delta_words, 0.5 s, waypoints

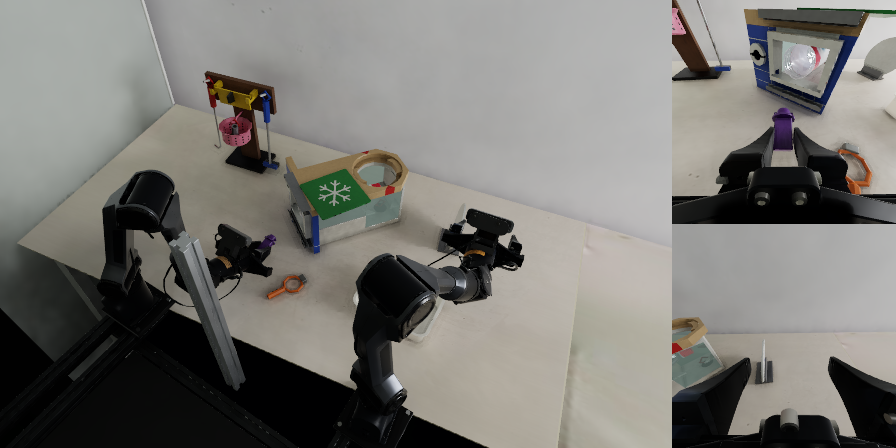R 330 790 671, 39 34 85, 91 0 -42, 99. L -184 936 743, 52 42 74, 82 -2 -56, 24. Camera 993, 0 75 66, 100 0 0

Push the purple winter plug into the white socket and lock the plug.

R right 0 tipaway 0 open 1 L left 16 up 38 away 145 tipnear 5 cw 31 tipleft 11 close 24
